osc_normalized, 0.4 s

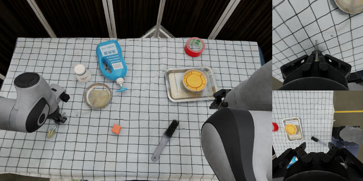R 331 -256 308, -2 -2 -100, -100 0 2, 85. L 373 335 22, -18 8 -98, -41 -91 0, 8. Camera 220 -20 827, 37 0 -93, 3 -100 1

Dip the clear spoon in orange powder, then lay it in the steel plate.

[0.000, 0.000, 0.000, 0.000, 0.000, 0.000, -1.00, 0.001, -0.017, 0.233, -0.010, -0.027, -0.050, 0.99]
